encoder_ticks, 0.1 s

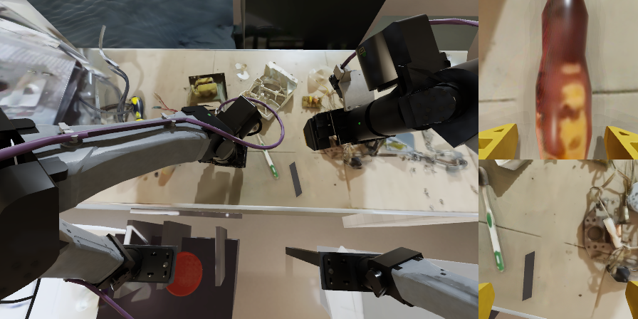R joints 22 78 67 -59 3 6, 283 -176 168, 35 9 -93, 26 -97 0, 92. L joints -42 104 62 -36 -9 -36, 278 62 21, 25 -2 -97, -9 -100 0, 56. Camera 67 11 548, 36 3 -93, 3 -100 -2
2299,2933,2815,1381,2079,2122,92,1568,3232,2751,1637,1949,1637,56

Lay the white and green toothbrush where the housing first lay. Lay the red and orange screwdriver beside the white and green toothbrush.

2299,2933,2815,1381,2079,2122,93,1573,3194,2788,1560,1953,1643,57
